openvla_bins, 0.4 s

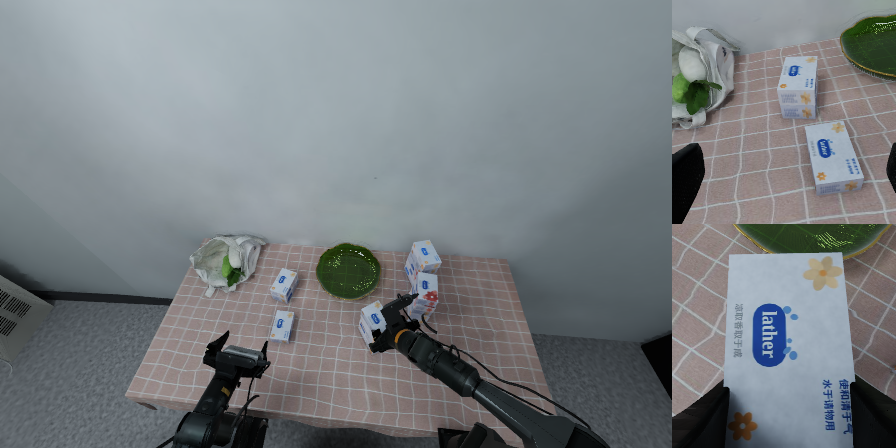R 136 298 795, -23 15 96, 89 -37 27, 54. L -238 311 739, 13 -41 90, 97 24 -3, 100. Camera 962, 1 -65 -76

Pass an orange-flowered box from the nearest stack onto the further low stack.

128 120 123 136 114 105 34 145 98 119 114 130 154 255
